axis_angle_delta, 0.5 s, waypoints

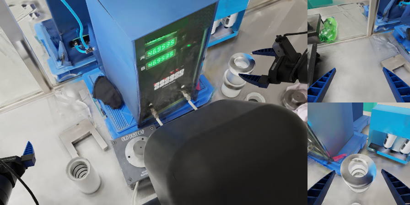R 376 -452 180, 75 43 -50, 50 -87 0, 101. L 444 321 171, 80 -21 -57, -25 -97 0, 102. Camera 15 81 955, 43 -22 -88, -45 -89 0

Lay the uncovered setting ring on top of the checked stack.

right position: 1.7 0.9 -1.2; rotation: 0.41 0.12 -0.90 0.2; gripper: 10.2
